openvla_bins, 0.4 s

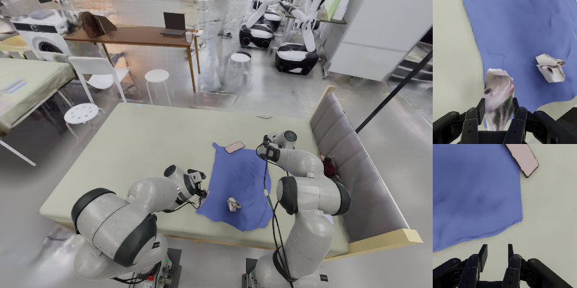R 384 62 1228, -1 30 96, 20 -94 29, 35. L -90 321 1075, 38 55 74, 83 14 -53, 46. Camera 1655, 3 -63 -77

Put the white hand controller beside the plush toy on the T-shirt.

128 128 128 128 128 128 100 155 139 138 130 134 137 19
